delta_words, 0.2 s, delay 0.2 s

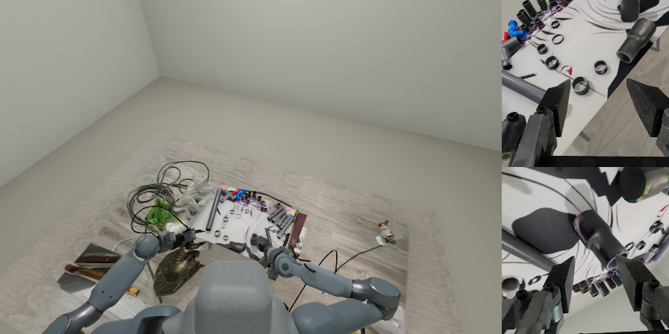R 88 1155 510, -30 71 63, -87 -47 12, 41. L -201 1104 519, 69 58 43, 36 24 -90, 53. Camera 1243, 2 74 68, 100 -3 0

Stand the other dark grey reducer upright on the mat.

R right 10 down 5 near 9 tipnear 3 cw 12 tipleft 12 close 8 L right 48 down 34 away 6 tipnear 2 cw 17 tipleft 10 close 1
